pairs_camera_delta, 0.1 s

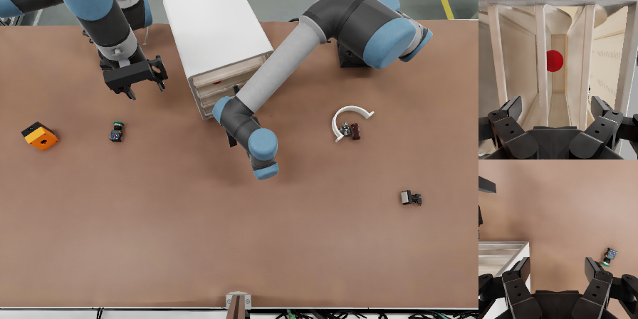R -245 -182 682, 2 33 94, -94 32 -10, 68. L -11 -218 881, -33 -89 31, -5 -32 -95, 85. Camera 938, -2 -34 -94

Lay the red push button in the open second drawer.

R: position x=+0 y=+0 z=+0 rotation rx=+0.0 ry=-0.1 rz=+0.0 grip=-1 | L: position x=-1 y=+1 z=+2 rotation rx=+0.0 ry=+0.1 rz=-0.1 grip=+1
